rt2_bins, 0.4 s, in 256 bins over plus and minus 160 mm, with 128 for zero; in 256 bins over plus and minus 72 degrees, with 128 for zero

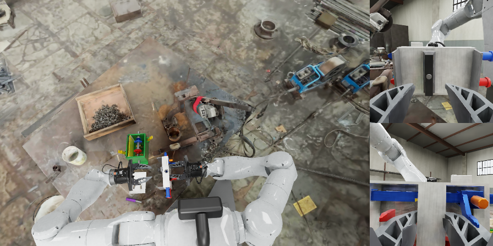R 238 111 225, -4 97 24, 100 4 0, 32. L 238 209 223, 6 -100 1, -100 -6 -1, 39. Camera 51 39 1213, 41 -2 -91, -5 -100 -1

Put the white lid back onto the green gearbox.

0 128 128 128 128 128 128 255 129 103 126 128 128 128 127
